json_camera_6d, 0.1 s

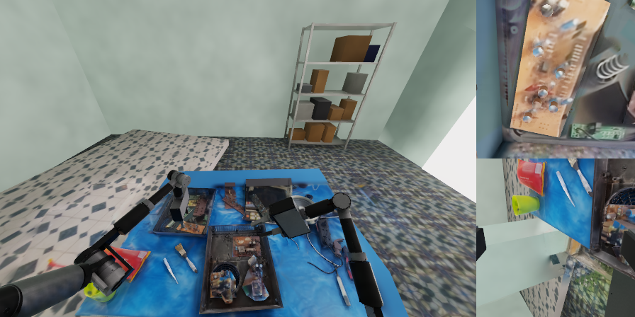R 78 263 599, -85 44 29, 52 73 45, 70. L -285 323 871, 0 85 53, -3 -53 85, 82. Base. Camera 820, 0 -85 -53
{"right": {"position": [0.078, 0.263, 0.599], "rotation": [0.016, -0.533, 0.846, 0.523, 0.726, 0.447], "gripper": 0.070}, "left": {"position": [-0.285, 0.323, 0.871], "rotation": [-0.999, 0.018, -0.028, -0.033, -0.532, 0.846], "gripper": 0.082}, "base": [0.000, 0.000, 0.000]}

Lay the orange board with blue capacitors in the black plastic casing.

{"right": {"position": [0.078, 0.263, 0.599], "rotation": [0.016, -0.533, 0.846, 0.522, 0.727, 0.447], "gripper": 0.070}, "left": {"position": [-0.285, 0.323, 0.871], "rotation": [-0.999, 0.018, -0.028, -0.033, -0.532, 0.846], "gripper": 0.079}, "base": [0.000, 0.000, 0.000]}
